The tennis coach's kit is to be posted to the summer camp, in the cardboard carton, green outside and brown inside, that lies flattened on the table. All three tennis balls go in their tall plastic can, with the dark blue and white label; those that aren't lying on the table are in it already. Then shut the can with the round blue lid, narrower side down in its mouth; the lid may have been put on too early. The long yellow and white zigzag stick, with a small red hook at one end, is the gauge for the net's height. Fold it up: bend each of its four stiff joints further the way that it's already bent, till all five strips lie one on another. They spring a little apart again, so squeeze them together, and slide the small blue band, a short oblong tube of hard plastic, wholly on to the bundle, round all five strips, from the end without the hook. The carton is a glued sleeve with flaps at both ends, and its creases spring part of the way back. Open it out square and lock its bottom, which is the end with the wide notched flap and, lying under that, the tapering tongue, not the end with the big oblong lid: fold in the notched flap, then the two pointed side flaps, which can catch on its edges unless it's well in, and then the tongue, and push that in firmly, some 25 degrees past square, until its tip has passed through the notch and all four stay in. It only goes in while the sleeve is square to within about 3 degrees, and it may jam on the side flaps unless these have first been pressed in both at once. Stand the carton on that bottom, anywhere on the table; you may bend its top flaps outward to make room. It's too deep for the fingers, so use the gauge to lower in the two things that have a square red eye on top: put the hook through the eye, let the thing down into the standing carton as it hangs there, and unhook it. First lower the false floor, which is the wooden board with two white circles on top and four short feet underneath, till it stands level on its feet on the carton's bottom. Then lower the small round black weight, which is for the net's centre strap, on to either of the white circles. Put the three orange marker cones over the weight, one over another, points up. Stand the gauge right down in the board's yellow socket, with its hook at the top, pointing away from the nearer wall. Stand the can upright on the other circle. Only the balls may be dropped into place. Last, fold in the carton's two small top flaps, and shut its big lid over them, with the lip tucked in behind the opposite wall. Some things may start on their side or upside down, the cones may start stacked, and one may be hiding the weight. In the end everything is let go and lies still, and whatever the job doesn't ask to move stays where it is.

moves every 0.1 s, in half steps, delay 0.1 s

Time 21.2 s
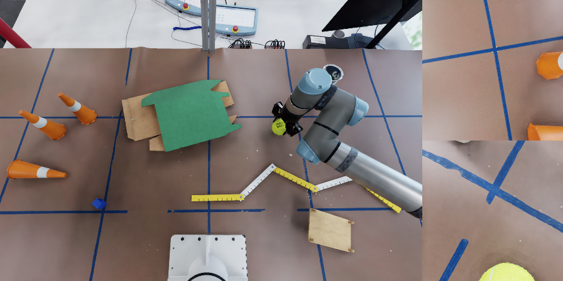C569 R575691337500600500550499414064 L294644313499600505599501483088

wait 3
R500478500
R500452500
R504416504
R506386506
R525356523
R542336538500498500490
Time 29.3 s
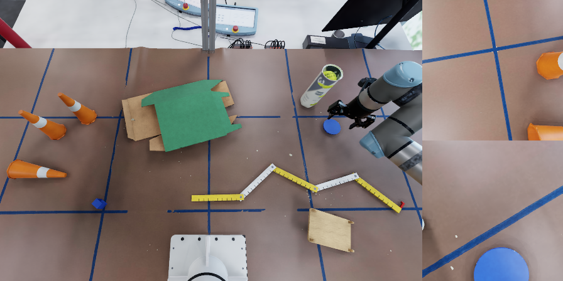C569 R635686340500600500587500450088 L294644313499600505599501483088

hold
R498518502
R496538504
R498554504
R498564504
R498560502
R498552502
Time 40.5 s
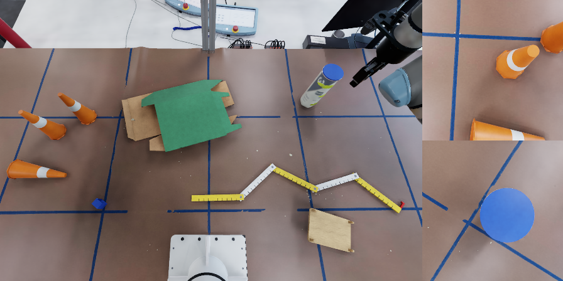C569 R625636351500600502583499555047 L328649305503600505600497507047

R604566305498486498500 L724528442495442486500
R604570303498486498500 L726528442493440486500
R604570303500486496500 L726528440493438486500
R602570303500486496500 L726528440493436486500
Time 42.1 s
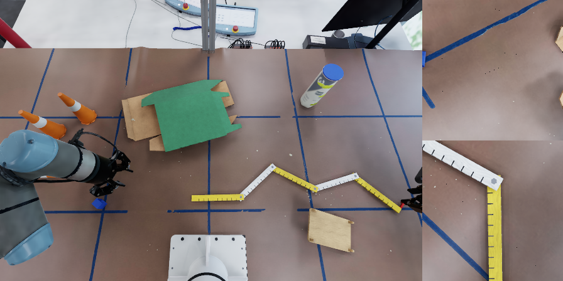C569 R673679262504600500569497572047 L439664278522598502538490592047

R513570477 L724536442486446491500
R506544490 L724542442486448491500
R502524496 L714558445486452491500
R500512500 L704572445486456493500
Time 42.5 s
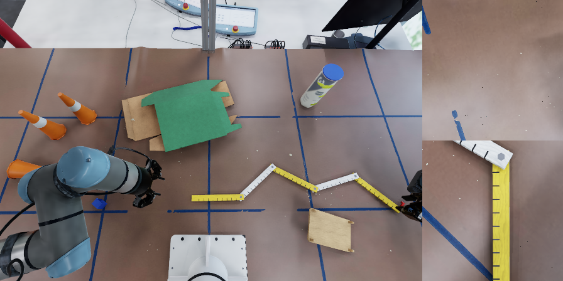C569 R675686259505600500569497573047 L463668272525597501519494598047

R500506502 L666590455488462493500
R498504502 L631602464490470494500
L585600476494478496500
L551594486496486498500
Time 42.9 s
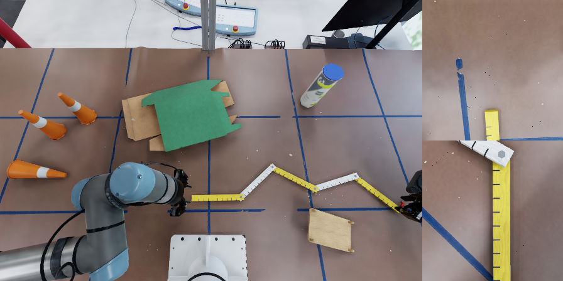C569 R675687259505600500569497573047 L484678267527596501502499600047

L528568491498492498500
L514544495
L506524498
L504512498
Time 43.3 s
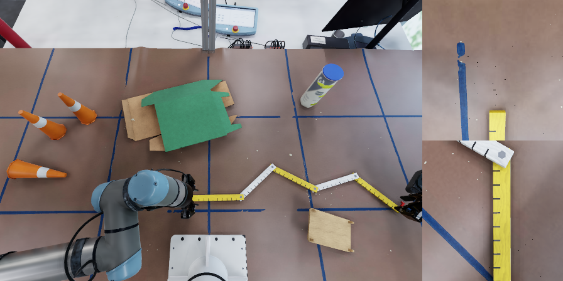C569 R674687259505600500569497573047 L488687265528596501498500600047

L502506500
hold
hold
hold
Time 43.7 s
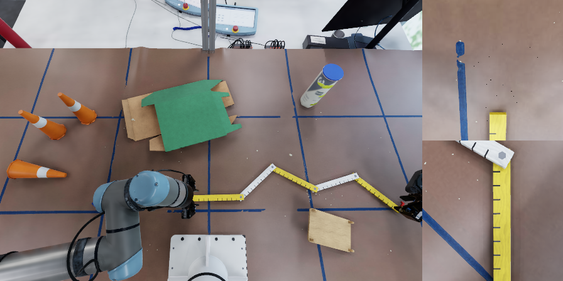C569 R674688259505600500569497573047 L489688265528596501498500600047

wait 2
R502514498 L500514500
R502530496 L500530500
R502542496 L500542500
R500548496 L500548500
R500544496 L500544500
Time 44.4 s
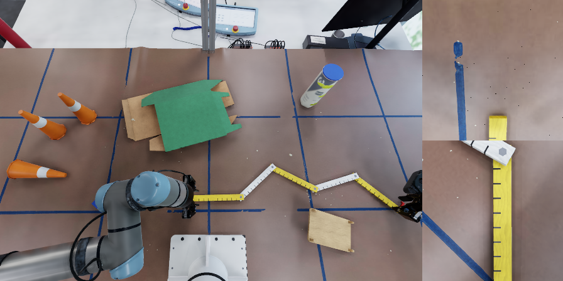C569 R675690259505600500569497573047 L489690265528596501498500600047

R500540498 L500540500
R500528498 L500528500
R500518500 L500518500
R500510500 L500510500
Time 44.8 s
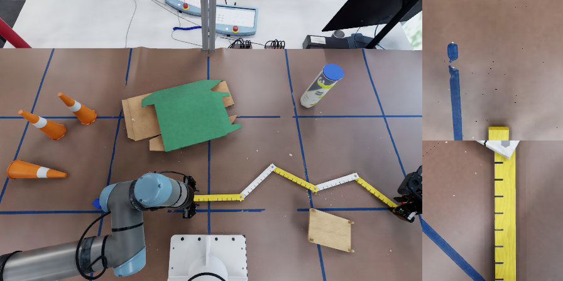C569 R675695259505600500569497573047 L489696266528596501498500600047

R498506500 L500506500
R498504500500502500460 L500504500500502500460
R498502500500502500460 L500502500500502500460
R500502500500502500460 L500500500500502500460
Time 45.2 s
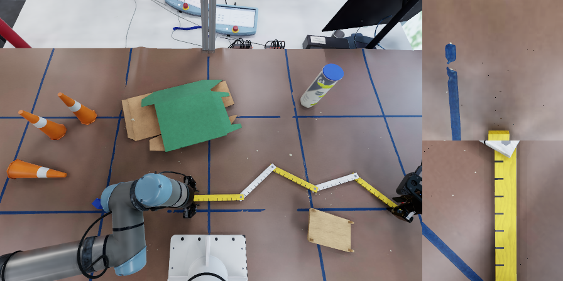C569 R675696259505600500569497572046 L489696266528596501498500600047

hold
R500502500500500500469 L500498500500500500468
R500502500500500500479 L498498500500500500479
R500500500500500500479 L498498500500500500479
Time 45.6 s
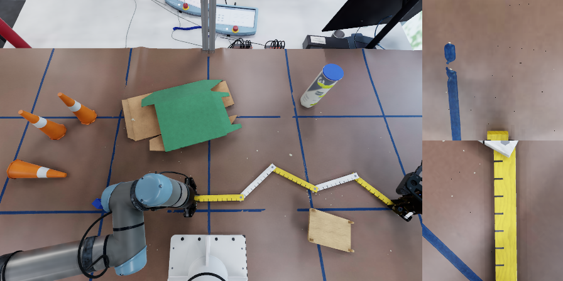C569 R675696259505600500569497572021 L489697265529596501498500600022

R500500500500500500479 L498498500500500500479
R498496506 L502492498
R497492512500498500490 L506488496
R487490535500496500490 L512484489500504502490
R476488553500492502490 L515482483500506502490
R459490574500490502490 L521480479500510502490
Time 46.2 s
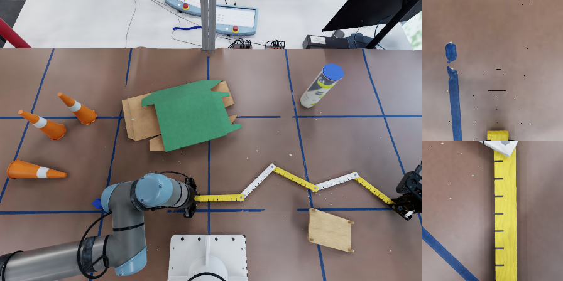C569 R674696260505600500569497573021 L489696265528596500499500600022

R446492588500488502490 L523478477500512502490
R432492595500488502490 L523478479500512502490
R424492597498488502490 L523476479500514502490
R416492594498488502490 L521476483500512502490
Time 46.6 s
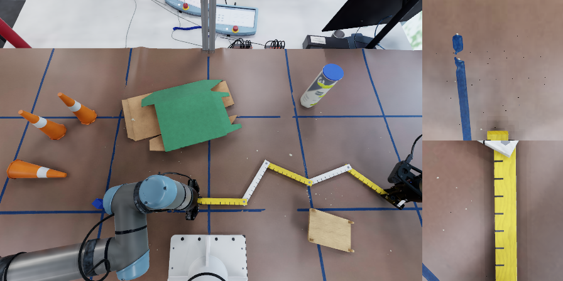C569 R669695270504600501565497576022 L491694263527596499503500600022

R412492590498488502490 L519474485500512502490
R406492584500488504490 L520474491500512500490
R401492580500488504490 L518474493500512500490
R399492574500488504490 L518474497500512500490
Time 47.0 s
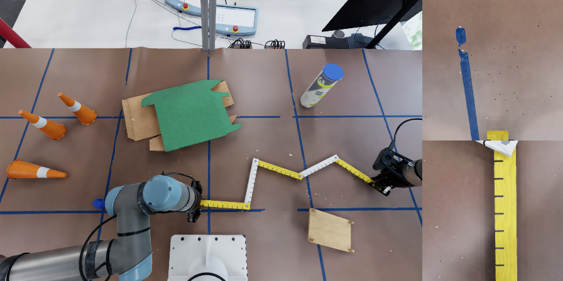C569 R657694282503600500561498579022 L494691261526597498509500600022

R395492571500488504490 L516474501500512502490
R393492567500490502490 L514476505502512502490
R391492563500490502490 L512476507502510502490
R390492557500490502490 L513478511502510502490
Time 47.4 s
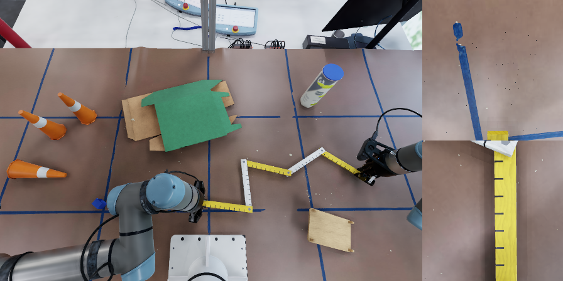C569 R646693290502600500558499581022 L495689261525597497514500599022

R390494553500490502490 L511478514500510502490
R388494549498490502490 L511480516500510500490
R386494545498490502490 L511480518500510500490
R386494541500490502490 L509482520500510500490
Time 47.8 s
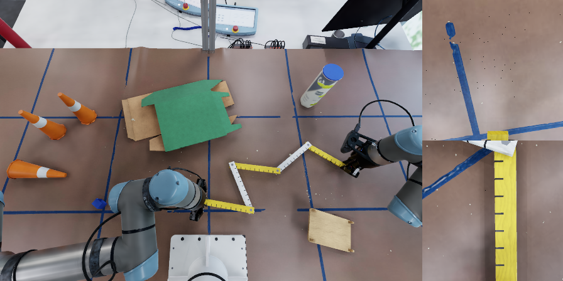C569 R634693297501600500555499584022 L497687262524597496518500598022

R385494537500490502490 L509484522500510500490
R385496533500490502490 L507488526500510502490
R383496531500490502490 L505490528500508502490
R383496527500490502490 L505492530500508502490
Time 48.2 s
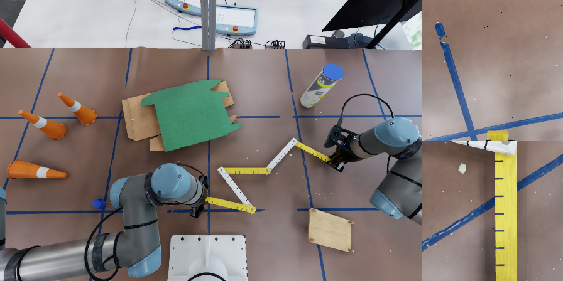C569 R620692301501600500551499586021 L498685264524597495522500597022

R383498525500490500490 L503494530500508500490
R383498521500490500490 L503496532500508500490
R383498519500490500490 L503496534500508500490
R385498515500490500490 L504496536500510500490
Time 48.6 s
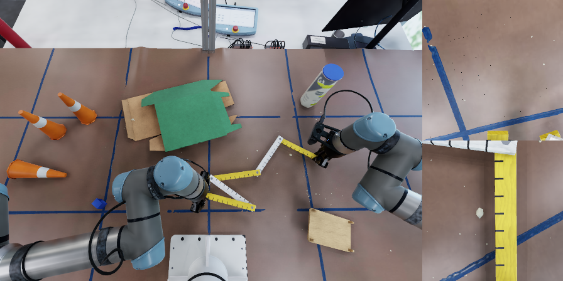C569 R605692305500600500548499588021 L498685268523597493526500596022

R384500513500490500490 L504496538500510500490
R386500509498490500490 L502498540500510500490
R386500507498490500490 L502498542502508500490
R386500503498490500490 L500498544502508500490
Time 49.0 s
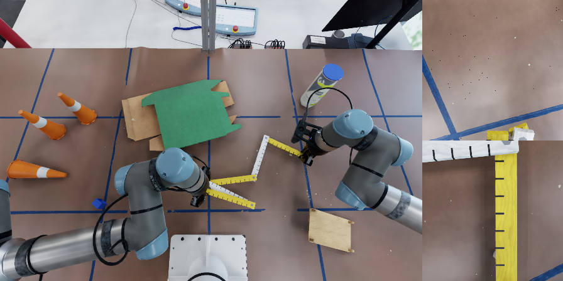C569 R591692307501600500544499590021 L499685272523597492531500595022

R386500501500490500490 L500498546502508500490
R388500497500490500490 L500496548500508500490
R388502495500490500490 L500496550500510500490
R390502491500490500490 L500496552500510500490
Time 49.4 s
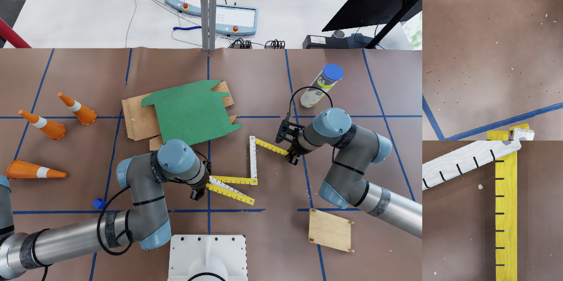C569 R579692307500600500541500591021 L498685277522597492534500594022

R389502489500490500490 L500496552500510500490
R391500485500490500490 L500496556500510500490
R391500483500490500490 L500496558500508498490
R395500478498490500490 L499498560500508498490
